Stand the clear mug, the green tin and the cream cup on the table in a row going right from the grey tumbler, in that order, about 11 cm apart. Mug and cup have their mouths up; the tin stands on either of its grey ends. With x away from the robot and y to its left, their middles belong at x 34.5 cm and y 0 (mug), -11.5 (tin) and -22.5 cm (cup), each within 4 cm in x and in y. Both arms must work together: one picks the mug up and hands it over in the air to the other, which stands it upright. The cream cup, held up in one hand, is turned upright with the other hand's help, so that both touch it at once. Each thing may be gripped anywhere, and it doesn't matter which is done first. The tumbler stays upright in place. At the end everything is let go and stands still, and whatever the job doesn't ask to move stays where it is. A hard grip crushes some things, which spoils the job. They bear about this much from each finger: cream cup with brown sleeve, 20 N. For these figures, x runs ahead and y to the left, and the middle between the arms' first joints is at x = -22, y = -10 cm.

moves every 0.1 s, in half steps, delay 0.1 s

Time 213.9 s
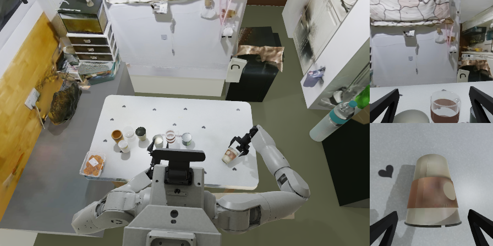C560 R583855392450581470428480567089e632779308 L462821402523469592597498475089e374811278

R481526493 Le507504490
R485520495 Le508504488
R491512496500500500495
R496508494498500499495
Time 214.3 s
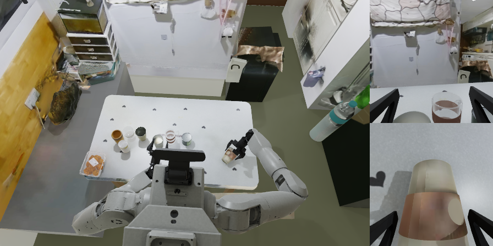C560 R579860391450581470428480566088e630781307 L461821402523469592597498475089e375811277

R497504496498500499495
R499504497500500500495
R498504499500500500495
R499504497500500500495
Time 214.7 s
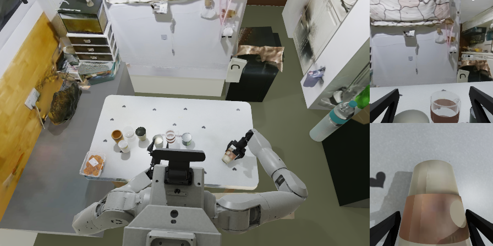C560 R579861391450581470428480566080e630782307 L462821402523469592597497475089e375811277

R499504497498500499495
R499502497500500500495
R498500499500500500495
R501502498500500500495
